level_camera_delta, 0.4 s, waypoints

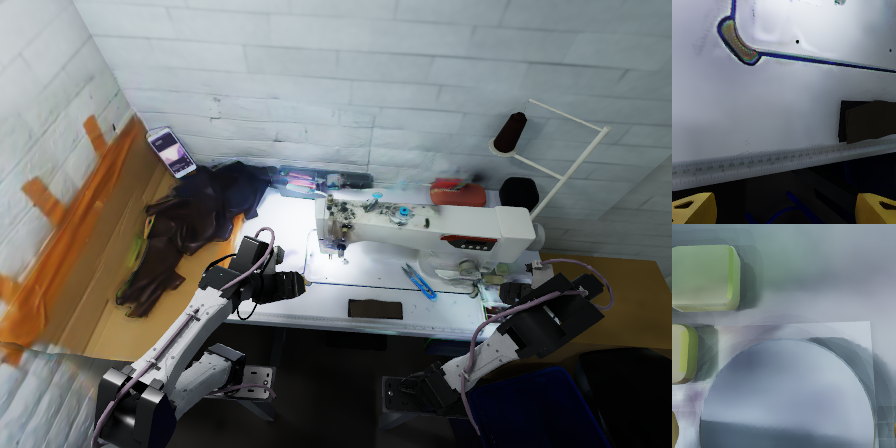R 564 939 407, 3 82 58, 100 2 -7, 93. L -96 829 358, 49 83 29, 86 -51 0, 59. Camera 962, 2 83 56, 100 -3 0

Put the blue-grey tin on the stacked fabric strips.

R501499502500501500501 L503485506505503498502
